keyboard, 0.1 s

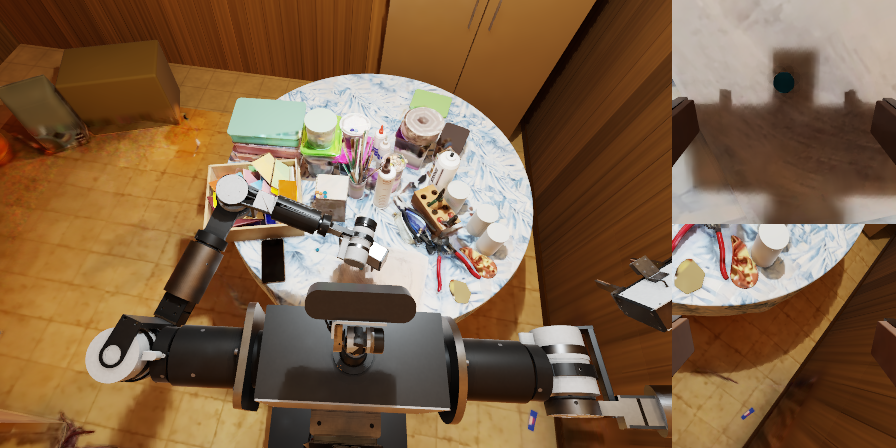R 589 679 266, 4 82 57, 83 -35 44, 74. L 103 1081 458, 5 100 7, 84 0 -54, 74. Camera 1150, 2 87 48, 100 -2 0

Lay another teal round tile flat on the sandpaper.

esc
